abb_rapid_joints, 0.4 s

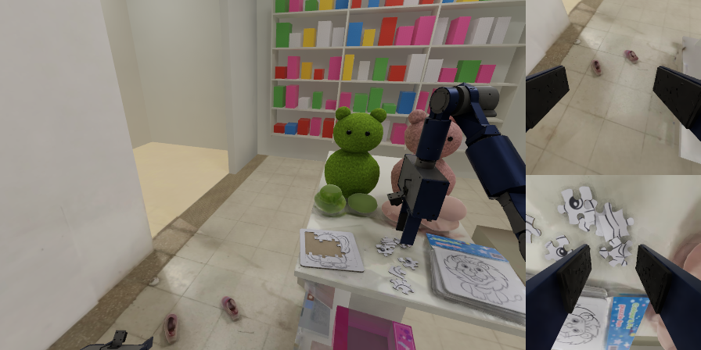R joints -9 77 74 -50 23 128 -69, 595 -338 36, 0 0 -100, 96 -28 0, 43. L joints -78 -88 105 -102 18 44 -22, 579 379 -350, 75 -1 -66, -1 -100 0, 86. Torso joints 461. Base. Camera 107 2 404, 91 0 -41, 0 -100 0
T_ROB_R: MoveAbsJ [-9.3,77.2,74.3,-50.1,22.9,128.3,-69.2], vmax, fine, tool0;
T_ROB_R: g_MoveTo 42.7;
T_ROB_L: MoveAbsJ [-78.2,-88.1,105.5,-101.9,17.7,43.8,-22.3], vmax, fine, tool0;
T_ROB_L: g_MoveTo 86.0;
Set_torso [461.1];
Set_base [0.0,0.0,0.0];

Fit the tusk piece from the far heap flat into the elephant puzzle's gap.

T_ROB_R: MoveAbsJ [-10.3,76.9,74.1,-50.8,23.4,127.9,-70.2], vmax, fine, tool0;
T_ROB_R: g_MoveTo 42.9;
Set_base [-0.3,0.0,0.0];
